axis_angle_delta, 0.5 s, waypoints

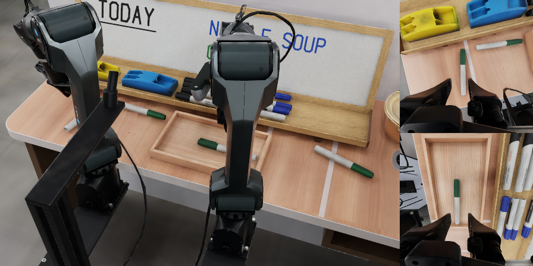R 219 -72 91, -2 -1 -100, 100 0 -2, 37. L 187 330 84, 27 -5 -96, -18 -98 0, 36. Camera -516 -281 765, 68 27 -68, 36 -93 0

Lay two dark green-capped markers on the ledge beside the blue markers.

right position: -1.5 0.4 -0.1; rotation: 0.61 -0.48 -0.64 0.5; gripper: 3.8
left position: 0.0 0.0 0.0; rotation: 0.24 0.64 -0.73 0.2; gripper: 3.8
